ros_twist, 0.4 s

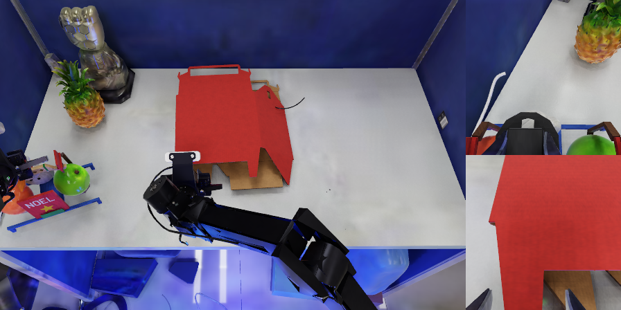R 433 79 62, 85 0 -52, 0 -100 0, 49. L 408 431 211, 76 23 -61, 29 -96 0, 24. Camera 4 -4 846, 52 -4 -85, -7 -100 0

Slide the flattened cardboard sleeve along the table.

right_twist: {linear: {x: 0.000, y: 0.000, z: 0.001}, angular: {x: 0.01, y: -0.01, z: 0.00}}
right_gripper: {position: 0.050}
left_twist: {linear: {x: 0.001, y: 0.000, z: -0.027}, angular: {x: 0.00, y: -0.01, z: 0.00}}
left_gripper: {position: 0.000}
